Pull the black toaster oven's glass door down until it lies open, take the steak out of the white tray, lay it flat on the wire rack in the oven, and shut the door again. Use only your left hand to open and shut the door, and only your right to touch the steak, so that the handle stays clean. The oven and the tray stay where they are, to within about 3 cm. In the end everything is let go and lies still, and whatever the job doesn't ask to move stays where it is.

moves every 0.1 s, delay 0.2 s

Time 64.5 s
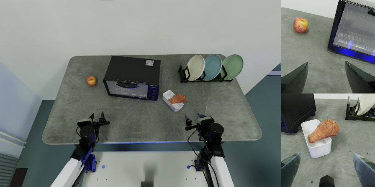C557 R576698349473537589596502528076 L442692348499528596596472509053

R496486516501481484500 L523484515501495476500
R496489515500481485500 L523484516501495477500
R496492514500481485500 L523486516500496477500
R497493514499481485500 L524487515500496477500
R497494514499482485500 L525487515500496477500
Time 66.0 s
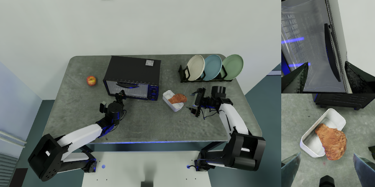C557 R574695369452574547528462588076 L476679372510524597520404522053

R499500506499492494500 L508503515499499491500
R498500507499492494500 L508504515499499492500
R499500506499493495500 L507503512500500494500
R499499505499494496500 L505503510500500495500
R499499504499496497500 L504502508500500497500
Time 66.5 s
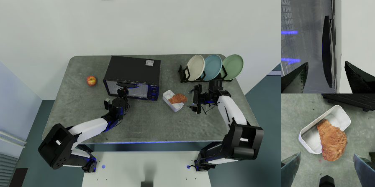C557 R573696371455579540513461591076 L479679379512522597506403522053

R498499505499494496500 L503502504
R498500507498492495500 L502502502
R498501508498490493500 L502502501
R499501506498491493500 L501502501
R499500503499494496500 L501502501
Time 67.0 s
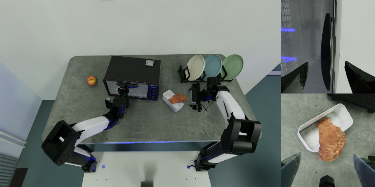C557 R573697374458584534499462593076 L480679380512522597503402521053

R499499501 L501503501
R498499501 L501503501
R498499502
R498499502
R498498502
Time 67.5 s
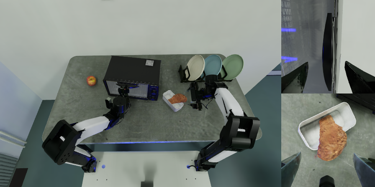C557 R574697374460586532495463593076 L480680381512522597503402522053

R499498501
hold
hold
hold
hold
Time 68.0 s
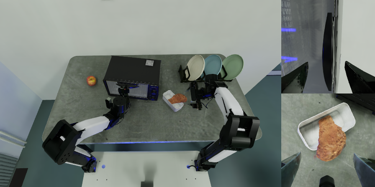C557 R573697374460586532494463593076 L480680381512522597503402522053

L501500505500500500495
L501500508500500500495
L500501509500500500490
L500501508500501500490
L501501508500501500490
L501500508500501500490
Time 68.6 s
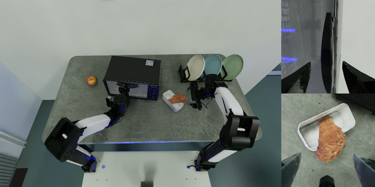C557 R573697374459586532494463593076 L481681384513522597503403522041

L500500507500500500490
L500501505500500500490
L500501502500500500490
L500500500500500500490
L499500500500500500490
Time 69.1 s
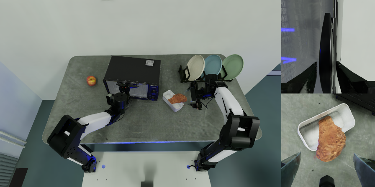C557 R573697374459586532494463593076 L481681387513522597503402522022

L499500500499500500490
L500500500499500500495
L498503491499500500495
L496504481500500500495
L495508473500499500505
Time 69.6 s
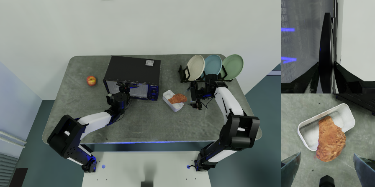C557 R573697374459586532494463593076 L481681386514522596504403522021

L495509473
L495509477
L496510481
L496510484
L497510487
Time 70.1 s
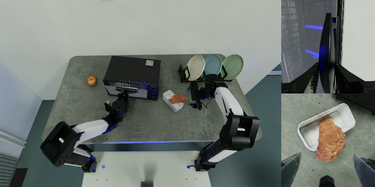C557 R573697374459586532494463593076 L479683375514521597503402521022

L497509489
L497509490
L497509492
L497509492
L497510491
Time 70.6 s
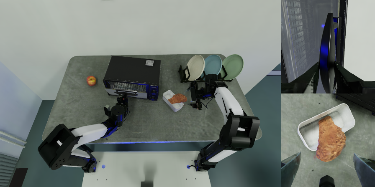C557 R573697374459586532494463593076 L479685371514520597503402520021

L497510491
L498509494
L498508496
L498507497
L498508497
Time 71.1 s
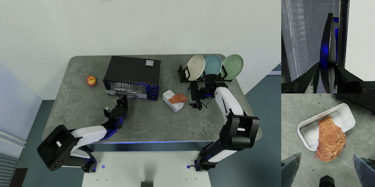C557 R573697374459586532494463593076 L479685369514520597503402520020

L498507497
L498507497
L498507498
L498506499
L499505499
L499505499
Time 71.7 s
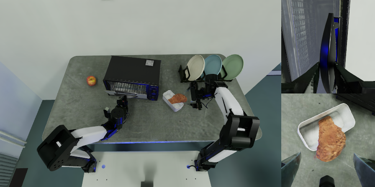C557 R573697374459586532494463593076 L479686369514520597502402520020

L499505499
L499505499
L499504499
L499504500
L499504500
L499503500
L499502500
L499502500
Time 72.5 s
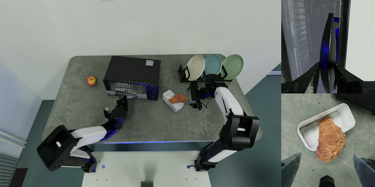C557 R573697374459586532494463593076 L479686369514520597502402520020

L499502500
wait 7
L495497495493500501525
L490493491486500502525
L479486496482500502515
L474474505484500500500
L487474506493501497500
L491473510493502497500
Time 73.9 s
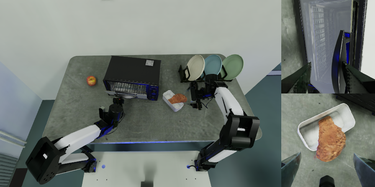C557 R573697374459586532494463593076 L468688366508550586509414549045

L486466518491502497500
L490464518496502496500
L491470519495503498500
L486469526492503499500
L489468525496502498500
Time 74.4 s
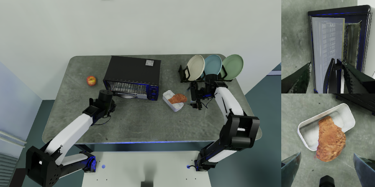C557 R573697374459586532494463593076 L459684369507568573509427568045

L491478522499503498500
L488484524499503499500
L494492526504503498500
L504500524508503498500
L509504523511502498500
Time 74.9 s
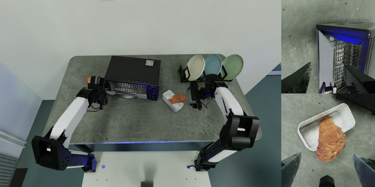C557 R573697374459586532494463593076 L450684374506582558509442581045

L508504524513502498500
L505503511512502498500
L503502498510502498500
R498509508499500504500 L502502491508501498500
R496517515499499507500 L502504489508501499500
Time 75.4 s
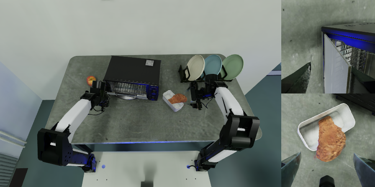C557 R573697374459586532494463593076 L450695374508579560510439579045

R494517514500499506500 L501509488507501499500
R494511511501499503500 L501513488507501499500
R494509509 L502511492507501498500
R494511507 L503511495508501498500
R494510506 L504508499509501498500
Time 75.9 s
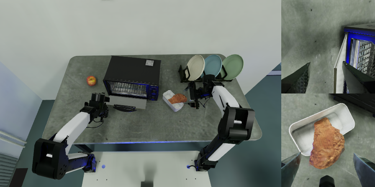C557 R571704379453583530495464593076 L449707362508580559510440580046

R495509504 L504506502509501498500
R495509503 L504501506510500498500
R495509503 L505498510510500498500
R496509503 L505494513510501498500
R498507503 L505492514510501498500
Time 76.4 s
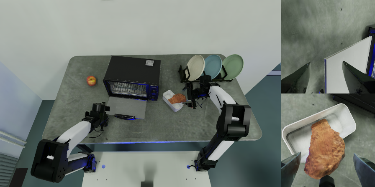C557 R568708382452583530495464593076 L448719355507581558510441580046

R499505502 L505489515510501498500
R498506501 L506489515510501498500
R497508502 L505491514509501498500
R497509503 L505493513508501499500
R498509503 L505495512507501499500
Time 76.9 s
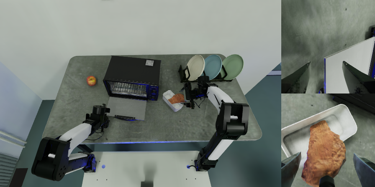C557 R567709382452582530495463593076 L448720356508578562510438578046

R499507502 L504495510506501499500
R500505501 L504495508504501499500
R500503500 L504495507504501499500
R501503500 L504495507504501499500
R501503499 L504494507503501499500
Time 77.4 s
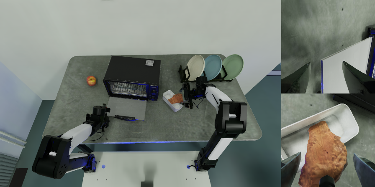C557 R566711383452582530495463593076 L448720357508576564509436576046

R501502500 L504494506503501499500
L504495506503501499500
L504495506503501499500
L504494506503501499500
L504495506503501499500
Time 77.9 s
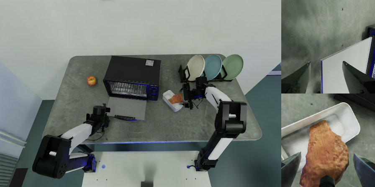C557 R566712383453583530496464593076 L448720357508577564509436576046

L504495506503501499500
L504494506504501499500
L504495506503501499500
L504495506503501499500
R500500500500500501460 L504495506503501499500
R500500500500500501460 L504495506503501499500
R500500500500500501460 L504494506503501499500
R500500500501500501460 L504495506503501499500
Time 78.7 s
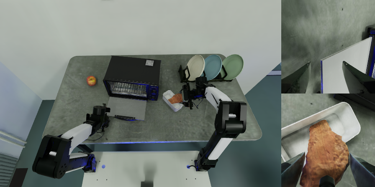C557 R566712383453583530496464593065 L448720357508576564509436576046

R500500500501500501460 L504495506503501499500
R500485498 L504495506503501499500
R501470497 L504495506503501499500
R504453493 L504494506503501499500
R507447488 L504494506503501499500
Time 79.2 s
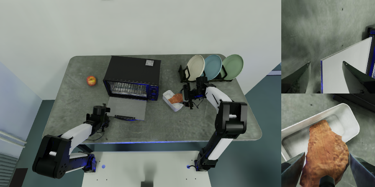C557 R566707383452582531496463593065 L448720357508576564509436576046

R504467489 L504495506503501499500
R500490493 L504495506503501499500
R498502496 L504494506504501499500
R498501498 L504495506503501499500
R499500498 L504495506503501499500
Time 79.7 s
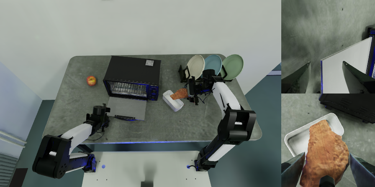C557 R568694381453582531497463593065 L448720357508576564509436576046

R499500498 L504495506503501499500
R499499499 L504495506503501499500
L504494506503501499500
L504494506503501499500
L504495506503501499500
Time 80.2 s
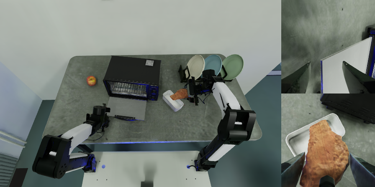C557 R568694380452582531496464593065 L448720357508576564509436576046

L504495506503501499500
L504494506503501499500
L504495506503501499500
R492499494499507503490 L504493506503501499500
R484499487498515505490 L504491506504501499500
R480499485497520507490 L504491506503501499500
R483500488497522507490 L504492506503501499500
R484500489497523507490 L504492506504501499500
R484499489498523507490 L504492507504501499500
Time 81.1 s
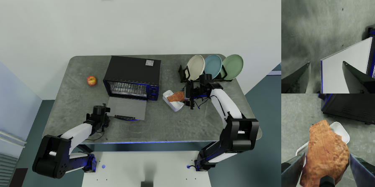C557 R560694373452579538520468593064 L448720357508577563509436577046

R484499489498524507490 L504492507504501499500
R485499489498524507490 L504491507504501499500
R485498489498524507490 L504492506504501499500
R485498490499524507490 L504493506504501499500
R485498490499524507490 L504494506503501498500
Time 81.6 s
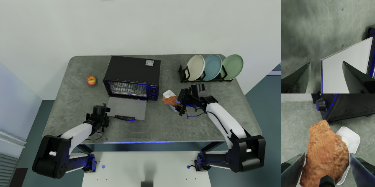C557 R552694365458577547549476584064 L448720357507577563510436577046

R485498490499524507490 L503494506503501498500
R486497490499525508490 L502494505503501499500
R486497490499525508490 L501494505503500500500
R486496491500525508490 L499495505
R485496492500525508490 L499497504
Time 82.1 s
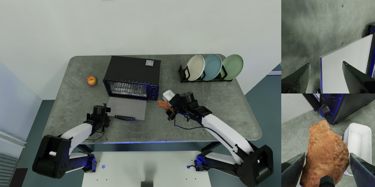C557 R543694356467576556575486564064 L449720358510577564510436576046

R485497494500526507490 L499498503
R484497494500526507490 L499499501
R482496496502523507490
R481496498504520507490
R479496502508513506490
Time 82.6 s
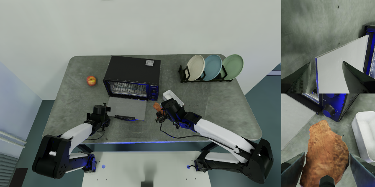C557 R532694350478576562593497537064 L449719358509576565510434575046

R476496506512507505490
R472496512514504505490
R470497516514503504490
R470497520514504504490
R471496523514505504490
